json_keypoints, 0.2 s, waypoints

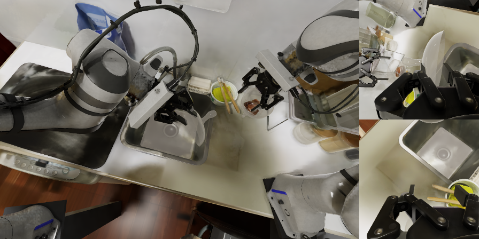R 335 -311 370, -17 43 -89, 95 33 -3, 80. L 272 -83 408, -31 -72 -62, -29 69 -66, 40. Camera 73 2 885, 38 -10 -92, -12 -99 6
{"right": {"points": [355.1, -361.8, 476.5, 287.1, -327.1, 371.2, 382.0, -294.4, 368.5]}, "left": {"points": [309.2, 3.6, 482.3, 263.5, -62.5, 388.4, 280.6, -103.7, 428.0]}}

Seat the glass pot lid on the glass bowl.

{"right": {"points": [342.3, -333.3, 503.9, 266.3, -275.1, 415.9, 359.8, -239.3, 415.8]}, "left": {"points": [310.0, 3.6, 481.7, 269.1, -75.6, 400.6, 275.5, -90.9, 415.5]}}
